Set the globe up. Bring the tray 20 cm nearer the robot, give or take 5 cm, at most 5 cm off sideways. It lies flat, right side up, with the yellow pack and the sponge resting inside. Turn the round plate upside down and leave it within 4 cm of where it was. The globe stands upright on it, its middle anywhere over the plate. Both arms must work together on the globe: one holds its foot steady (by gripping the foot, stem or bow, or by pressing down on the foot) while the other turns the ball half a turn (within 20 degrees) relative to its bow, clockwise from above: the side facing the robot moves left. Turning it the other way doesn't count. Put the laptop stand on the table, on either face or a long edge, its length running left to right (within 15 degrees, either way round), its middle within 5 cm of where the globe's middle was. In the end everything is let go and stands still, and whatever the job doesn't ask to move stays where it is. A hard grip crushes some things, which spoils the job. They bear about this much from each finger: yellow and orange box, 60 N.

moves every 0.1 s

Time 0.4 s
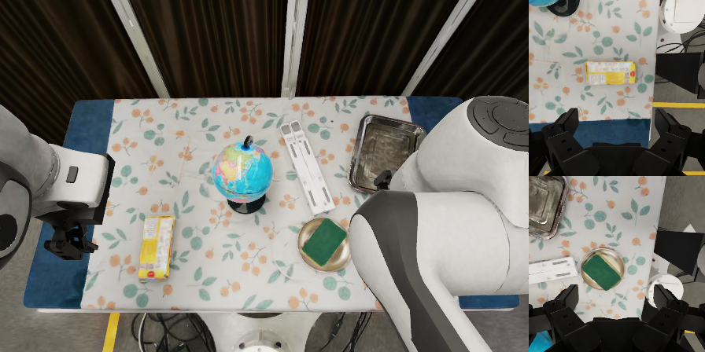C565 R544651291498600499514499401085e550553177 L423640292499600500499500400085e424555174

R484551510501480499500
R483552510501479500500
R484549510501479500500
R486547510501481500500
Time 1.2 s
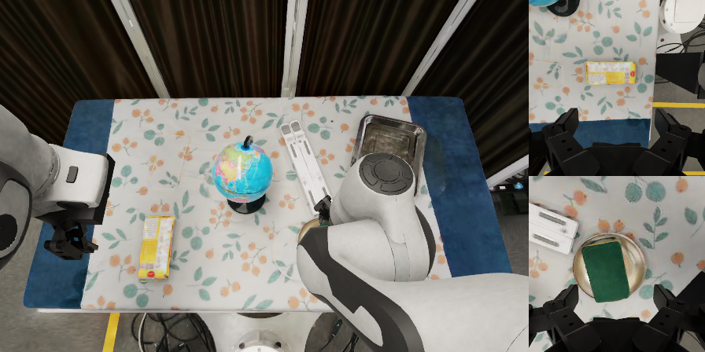C565 R532687297499600499564500423085e549548211 L423640292499600500499500400085e424555174

R492526506500489499500
R492523506501491500500
R494518505501492500500
R495516503500494500500
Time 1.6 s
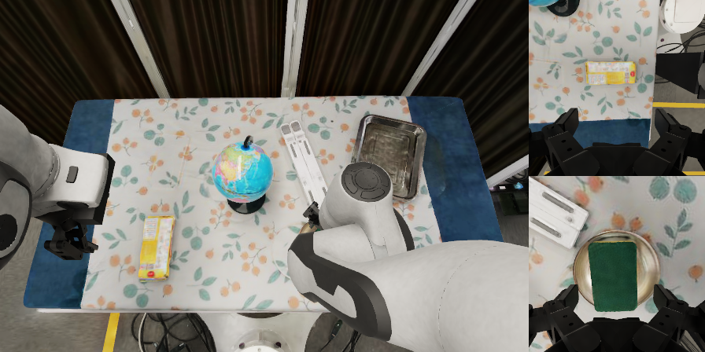C565 R529696298500600500574500432085e546549222 L423640292499600500499500400085e424555174

R496511503500496500500
R497508503500497500500
R498503502
R499501501
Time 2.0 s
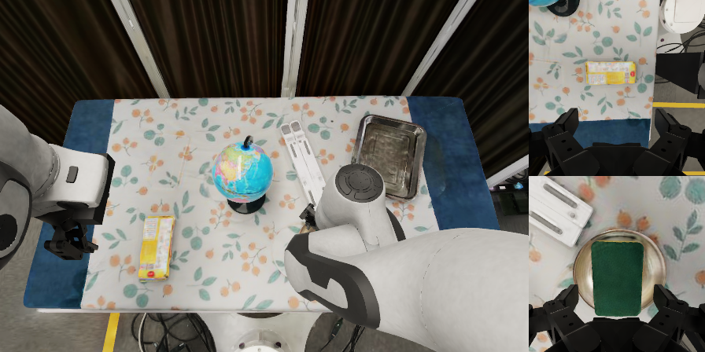C565 R528699299500600500576499435085e544550226 L423640292499600500499500400085e424555174

hold
hold
hold
R501509499
R501517497
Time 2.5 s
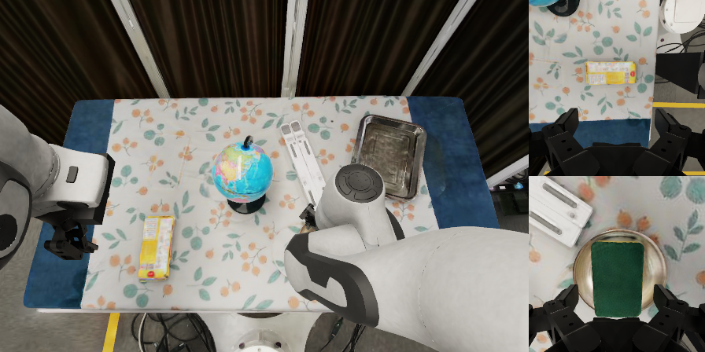C565 R528701299500600499576499435085e544550228 L423640292499600500499500400085e424555174

R501524498
R500524500
R499517501
R499512501
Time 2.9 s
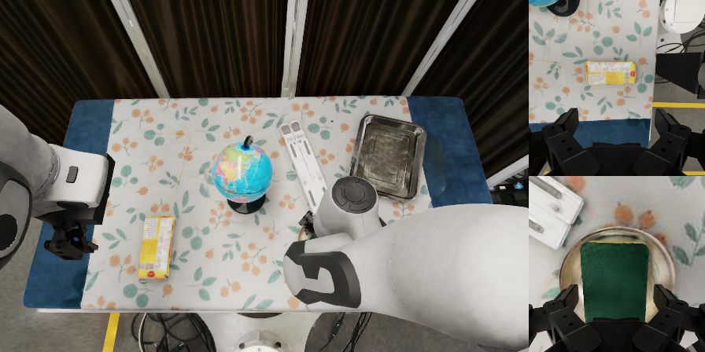C565 R528709298500600499576499435085e541553237 L423640292499600500499500400085e424555174

R499505502501499500460
R500501502501499500460
R500500501500500500460
R500500500500500500460
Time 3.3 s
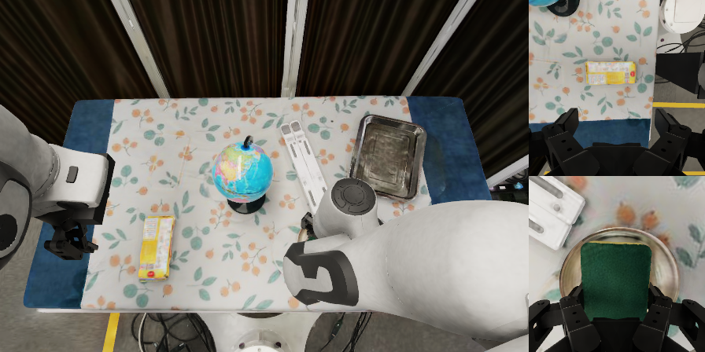C565 R528710298500600500577500436059e541554238 L423640292499600500499500400085e424555174

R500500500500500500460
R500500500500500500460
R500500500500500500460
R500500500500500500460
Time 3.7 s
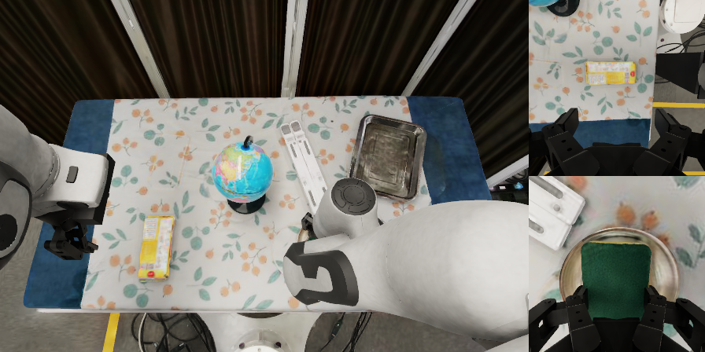C565 R528710298500600500577500436055e541553237 L423640292499600500499500400085e424555174

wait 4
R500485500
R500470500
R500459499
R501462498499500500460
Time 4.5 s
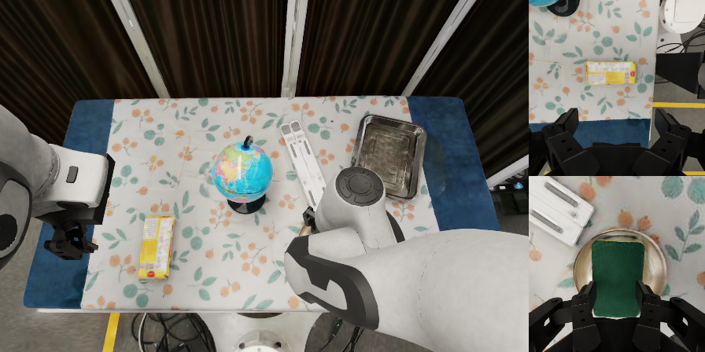C565 R528700299500600501577500436046e544550227 L423640292499600500499500400085e424555174

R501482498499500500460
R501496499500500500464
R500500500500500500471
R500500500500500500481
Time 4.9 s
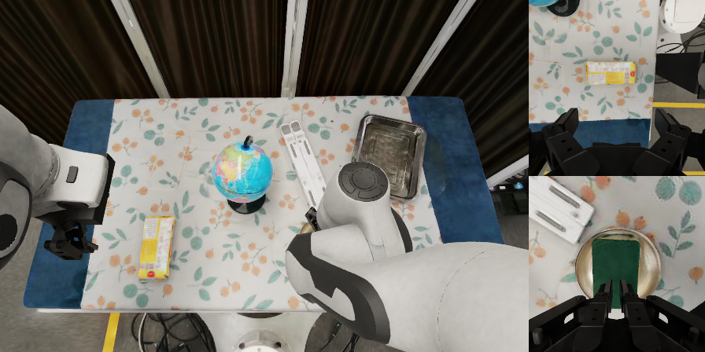C565 R528695298500600500577500436010e546549221 L423640292499600500499500400085e424555174

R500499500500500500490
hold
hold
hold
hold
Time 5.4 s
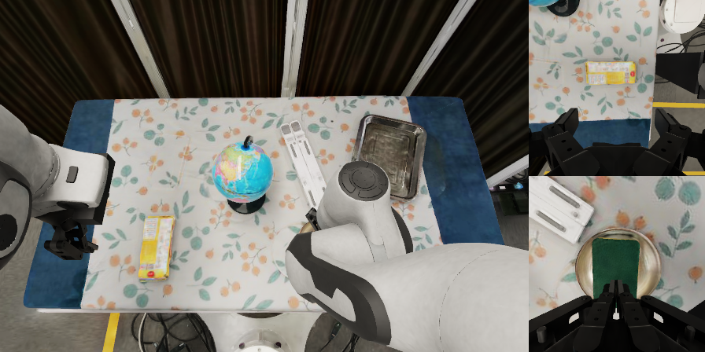C565 R528695298500600500577500436001e546549221 L423640292499600500499500400085e424555174

R500505501500501500540
R500511502500503500540
R500512502500503500540
R499508502500502500540
